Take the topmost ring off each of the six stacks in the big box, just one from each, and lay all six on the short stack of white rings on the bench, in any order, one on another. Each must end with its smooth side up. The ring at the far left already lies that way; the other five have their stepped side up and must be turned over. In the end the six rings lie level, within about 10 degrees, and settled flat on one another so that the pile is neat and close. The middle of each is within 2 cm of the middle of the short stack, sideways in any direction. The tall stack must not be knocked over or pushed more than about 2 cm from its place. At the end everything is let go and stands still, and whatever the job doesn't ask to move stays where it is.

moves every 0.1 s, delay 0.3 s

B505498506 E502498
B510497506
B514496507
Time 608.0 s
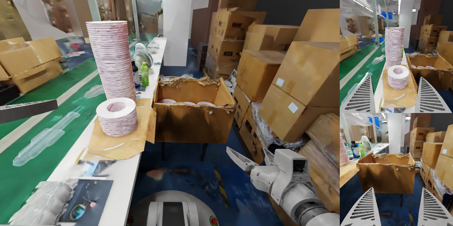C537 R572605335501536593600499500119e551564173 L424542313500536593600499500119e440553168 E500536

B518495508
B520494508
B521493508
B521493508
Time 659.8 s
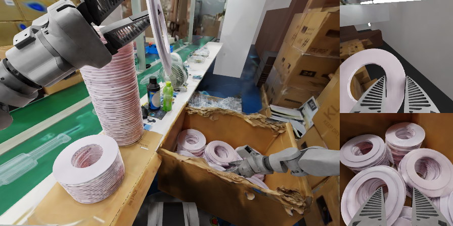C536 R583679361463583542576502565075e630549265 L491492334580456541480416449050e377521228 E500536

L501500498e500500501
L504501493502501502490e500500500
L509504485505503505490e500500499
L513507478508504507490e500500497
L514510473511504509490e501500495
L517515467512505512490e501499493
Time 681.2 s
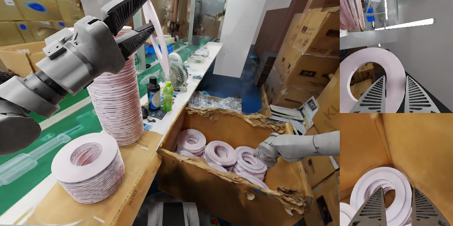C536 R643680372541585534553509415075e623549283 L489498348563459565488411455052e377530230 E500536

R502503494
R502503494
R502503494
R501502496
R501501497
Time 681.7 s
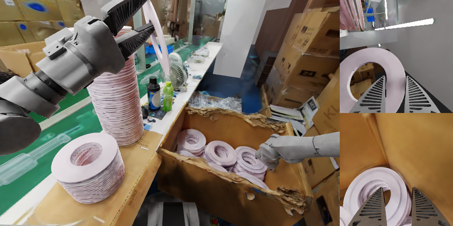C536 R644681370542585532552507415075e623549283 L489498348563459565488411455052e377530230 E500536

hold
hold
hold
hold
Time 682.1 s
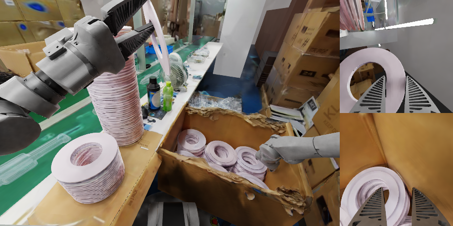C536 R645681369542585531551506414075e623549283 L489498348563459565488411455052e377530230 E500536

L501498498501501501490e500500498
L505494491504502502490e500499498
L510490482508503505490e500499497
L516488474511505507490e500499495
L520488466514506509490e501498495
L524492459516507511490e501497494
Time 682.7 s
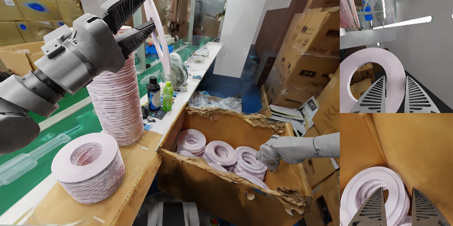C536 R645681369542585531551506414075e624549283 L491497346566457562490413451052e377530229 E500536

L528500453518509513490e501497493
L530510448519510516490e501497492
L530522447519510519490e501496490
L527537449517510522490e502495489
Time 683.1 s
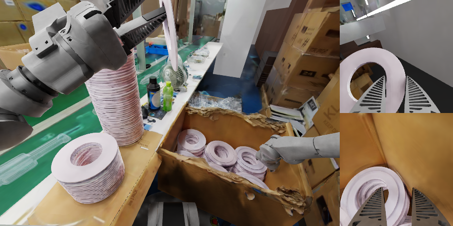C536 R645681369542585531551506414075e624549283 L500492330577455546496425434052e377529227 E500536

L522551454516510525490e502495489
L515565460515509527490e502495489
L505576468513508528490e502495489
L493584478510507530490e502495489
